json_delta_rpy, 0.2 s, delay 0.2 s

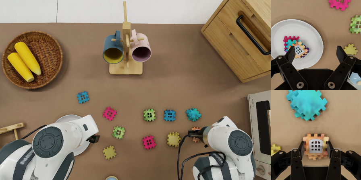R 413 -289 15, 0 3 -100, -8 -100 -3, 51. L 434 213 116, -1 2 -100, -32 -95 -2, 87. Camera 487 4 911, 15 -1 -99, -2 -100 1

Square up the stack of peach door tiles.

{"right": {"position": {"x": -3.8, "y": -0.3, "z": -2.0}, "rotation": {"roll": 0.0, "pitch": -0.1, "yaw": 6.0}, "grip": 0.47}}
